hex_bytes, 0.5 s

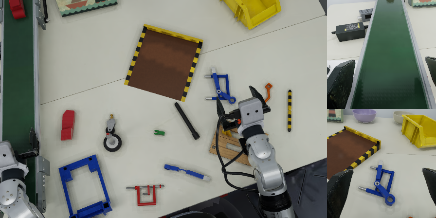R 179 840 336, -27 21 94, 95 -10 29, 82. L -364 856 234, -22 30 93, 97 -1 23, 82. Camera 947, 0 94 34, 100 0 0

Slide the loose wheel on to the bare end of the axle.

6EB8836689FF74677737B81199E6217086F2881AD6
